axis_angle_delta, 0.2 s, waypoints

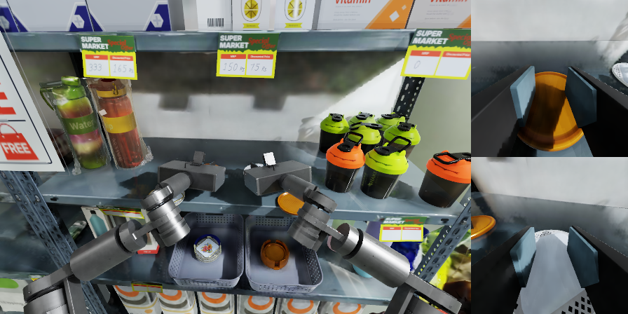R 637 -74 409, 90 32 -30, 33 -94 0, 34. L 642 87 410, 92 -23 -33, -24 -97 0, 32. Base. Camera 62 2 777, 87 0 -50, 0 -100 0

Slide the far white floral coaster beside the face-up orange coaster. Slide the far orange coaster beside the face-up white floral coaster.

right position: -0.7 0.1 -0.1; rotation: -0.31 0.70 0.64 0.1; gripper: 3.3
left position: -0.7 0.0 0.0; rotation: 0.56 0.55 -0.62 0.5; gripper: 3.2
base: 0.0 0.0 0.0
